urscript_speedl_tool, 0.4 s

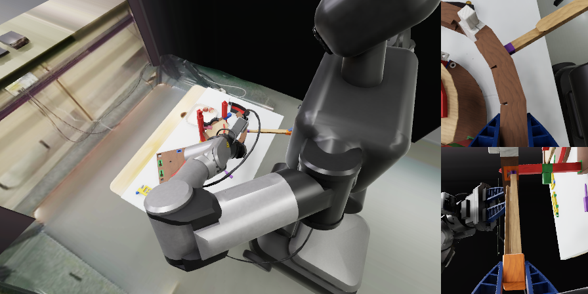R 298 709 498, -94 1 -33, 2 100 -1, 19. L 74 701 436, 40 72 56, 82 -1 -58, 22. Camera 910, 0 86 51, 100 0 0

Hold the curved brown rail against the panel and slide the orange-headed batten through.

speedl(in_tool([0.018, -0.001, 0.042, 0.00, 0.00, 0.00]), a=5) # right
rq_move(255) # right
speedl(in_tool([0.002, 0.001, 0.000, 0.00, 0.00, 0.00]), a=5) # left
rq_move(255) # left
